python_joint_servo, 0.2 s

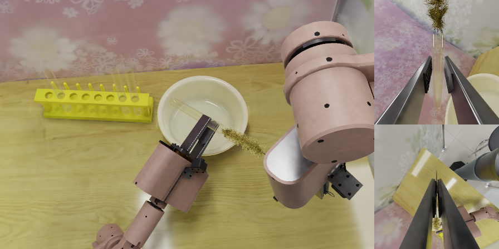R joints 49 98 -9 -91 -35 -94 51, 236 -168 374, -9 -28 -96, -62 77 -16, 2. L joints -89 -87 153 -85 139 35 -81, 436 -27 224, 73 -61 31, -16 -60 -78, 20. Camera 66 49 951, 46 -4 -89, -8 -100 0
right.servo_j([0.860, 1.709, -0.163, -1.583, -0.613, -1.634, 0.882])
right.gripper.move(0.002)
left.servo_j([-1.549, -1.522, 2.677, -1.483, 2.424, 0.613, -1.420])
left.gripper.move(0.020)

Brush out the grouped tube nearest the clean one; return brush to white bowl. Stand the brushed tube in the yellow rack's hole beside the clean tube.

right.servo_j([0.842, 1.725, -0.173, -1.568, -0.634, -1.627, 0.876])
right.gripper.move(0.000)
left.servo_j([-1.550, -1.526, 2.676, -1.481, 2.423, 0.619, -1.427])
left.gripper.move(0.007)
